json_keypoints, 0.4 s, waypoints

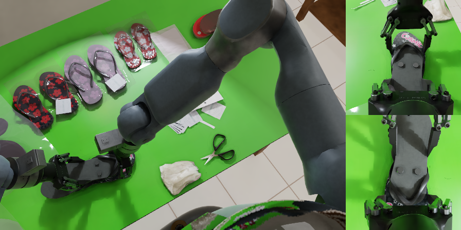R 396 78 7, 6 36 -93, 99 -14 1, 84. L 418 160 41, -10 -52 -85, -98 20 -1, 62. Camera 118 37 958, 32 -20 -93, -54 -84 0
{"right": {"points": [388.6, 35.2, 118.7, 344.5, 85.6, 6.4, 447.1, 71.3, 7.6]}, "left": {"points": [430.1, 221.6, 143.3, 377.6, 168.1, 41.0, 458.3, 151.2, 41.6]}}

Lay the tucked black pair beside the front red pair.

{"right": {"points": [390.3, 34.7, 118.6, 365.2, 82.5, 6.9, 427.7, 74.0, 7.0]}, "left": {"points": [430.5, 216.7, 146.3, 398.0, 159.3, 44.0, 438.7, 150.6, 44.4]}}
